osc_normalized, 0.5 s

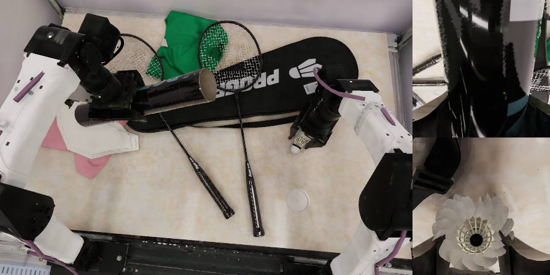R 372 -251 17, -4 2 -100, -48 -88 0, 47. L 369 190 176, 0 -13 -99, 100 8 -1, 62. Camera 149 3 776, 25 3 -97, 10 -99 -1

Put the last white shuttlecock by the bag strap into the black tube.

[0.001, 0.015, 0.275, 0.002, -0.008, -0.007, 0.04, 0.000, 0.000, 0.000, 0.000, 0.000, 0.000, 0.53]
